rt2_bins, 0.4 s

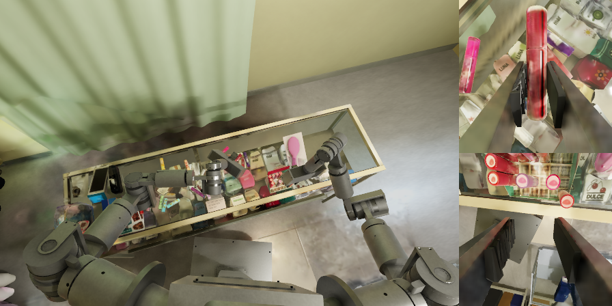R 417 -233 150, -9 16 -98, 39 -90 -18, 34. L 525 32 89, 41 -30 -86, -55 -84 3, 15. Camera 79 51 1272, 38 1 -92, 7 -100 2

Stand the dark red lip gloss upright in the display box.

0 114 148 167 165 145 142 164 78 93 171 104 96 105 227
